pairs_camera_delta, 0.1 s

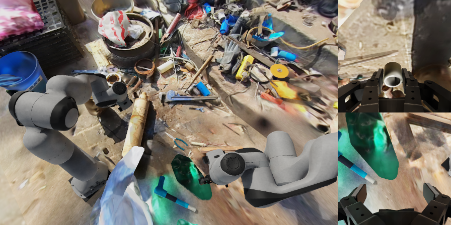R 199 298 907, 2 44 90, 96 -25 10, 85. L -331 -68 1326, -25 17 95, -75 59 -30, 28. Camera 1253, -1 -45 -89

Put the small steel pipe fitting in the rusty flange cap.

R: position x=+0 y=+0 z=+0 | L: position x=+11 y=-28 z=+7 rotation rx=-0.4 ry=+1.5 rz=+2.6 grip=-28
